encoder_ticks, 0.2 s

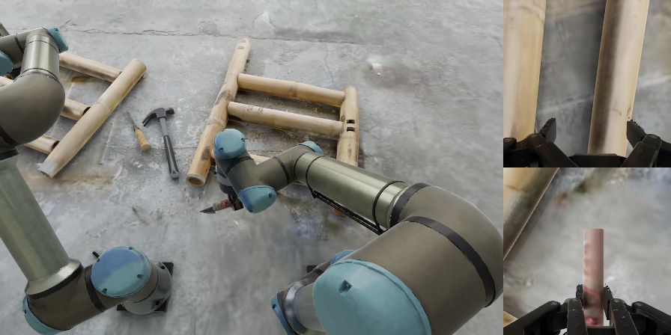R joints 121 -95 134 -129 -90 -79, 246 27 88, -1 0 -100, -94 -34 0, 26. L joints 117 -45 59 -104 -90 132, 634 746 116, 0 0 -100, 97 -24 0, 87. Camera -155 -17 952, 52 -1 -85, 1 -100 2
3422,962,3574,576,1024,1153,26,3381,1535,2718,865,1024,3547,87

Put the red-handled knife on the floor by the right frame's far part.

3419,966,3568,576,1024,1153,0,3381,1535,2718,865,1024,3547,88
